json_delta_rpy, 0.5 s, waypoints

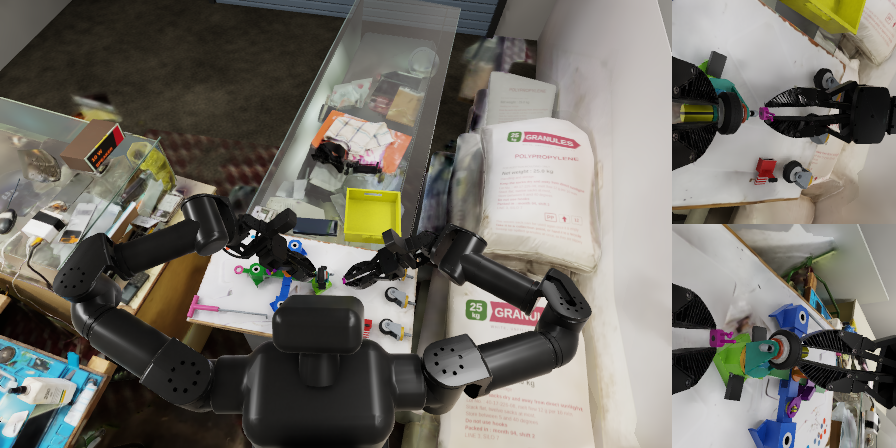R 324 -83 56, -16 84 -52, 99 15 -5, 16. L 327 29 101, -14 -71 -70, -97 -4 23, 15. Camera -159 -7 1091, 55 -3 -84, -2 -100 3

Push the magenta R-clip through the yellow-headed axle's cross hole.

{"right": {"position": {"x": -8.5, "y": 18.8, "z": -4.5}, "rotation": {"roll": -0.2, "pitch": 11.4, "yaw": -6.4}, "grip": 0.00}, "left": {"position": {"x": 0.1, "y": 0.0, "z": 0.1}, "grip": 0.00}}
